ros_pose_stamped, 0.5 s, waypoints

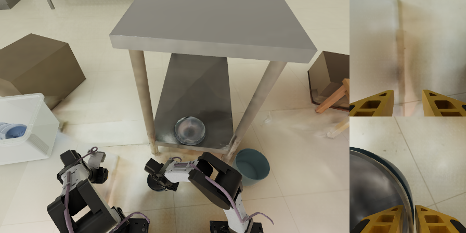R 208 54 144, 20 -1 -98, -31 -95 -5, 10. L 207 368 229, 36 -2 -93, -3 -100 1, 26. Camera -75 19 1036, 62 2 -79, 3 -100 0
right_pose: {position: {x: 0.2078, y: 0.0541, z: 0.1442}, orientation: {x: -0.982, y: 0.161, z: -0.101, w: 0.011}}
right_gripper: {position: 0.0097}
left_pose: {position: {x: 0.2072, y: 0.3677, z: 0.2285}, orientation: {x: 0.983, y: -0.016, z: 0.182, w: 0.009}}
left_gripper: {position: 0.0262}

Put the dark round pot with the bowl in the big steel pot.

right_pose: {position: {x: 0.2004, y: -0.1326, z: 0.2183}, orientation: {x: -0.979, y: 0.186, z: -0.078, w: 0.008}}
right_gripper: {position: 0.0000}
left_pose: {position: {x: 0.2072, y: 0.3678, z: 0.2285}, orientation: {x: 0.983, y: -0.016, z: 0.183, w: 0.010}}
left_gripper: {position: 0.0270}
